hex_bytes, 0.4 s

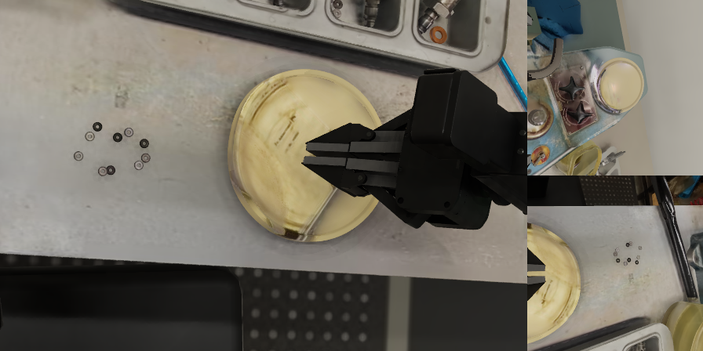R 305 643 78, -54 84 11, 23 2 97, 5. L -221 391 107, 31 57 76, 92 0 -38, 107. Camera 699, 36 93 9, 93 -36 0

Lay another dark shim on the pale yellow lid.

7EB7788D78456C573EFE6800800800800800800000
